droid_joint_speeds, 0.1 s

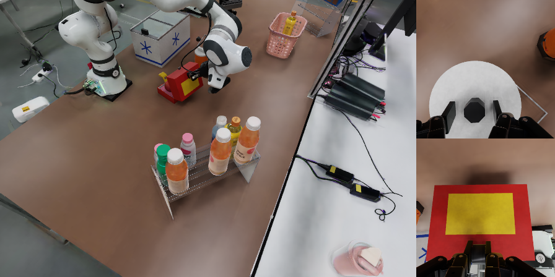R joints -8 30 17 -102 10 83 21, 414 -387 173, -75 17 -63, -22 -98 0, 19. L joints -35 7 -17 -134 8 148 -20, 358 103 159, 12 -8 -99, -59 -81 0, 54. Camera 867 -1152 877, -24 54 -81, 88 47 5

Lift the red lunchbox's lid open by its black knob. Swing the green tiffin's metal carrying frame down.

[0.01, 0.51, -0.05, 0.60, 0.04, -0.45, 0.05, 1.00, 0.00, 0.00, 0.00, 0.00, 0.00, 0.00, 0.00, 0.38]
